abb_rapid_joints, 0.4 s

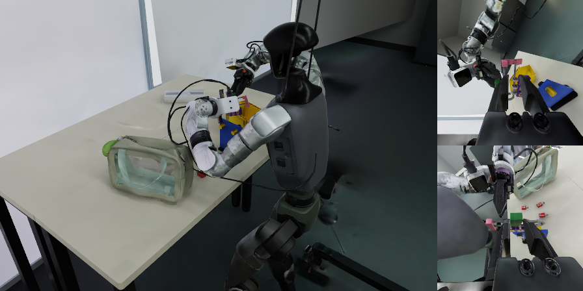R joints -83 -76 58 2 79 44 70, 253 -68 225, -15 88 -45, 91 -6 -42, 20. L joints -44 35 -18 -8 -14 -32 -71, 216 -22 217, -16 -97 -20, -40 24 -89, 16. Camera -434 949 760, 51 -69 -52, -80 -60 0
T_ROB_R: MoveAbsJ [-83.2,-76.0,57.8,2.0,78.6,43.6,70.0], vmax, fine, tool0;
T_ROB_R: g_MoveTo 19.9;
T_ROB_L: MoveAbsJ [-44.3,35.3,-18.3,-7.6,-13.7,-32.0,-70.7], vmax, fine, tool0;
T_ROB_L: g_MoveTo 15.8;

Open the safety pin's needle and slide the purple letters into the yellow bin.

T_ROB_R: g_MoveTo 7.9;
T_ROB_L: MoveAbsJ [-44.3,31.4,-21.7,-11.3,-6.7,-27.5,-66.2], vmax, fine, tool0;
T_ROB_L: g_MoveTo 15.2;
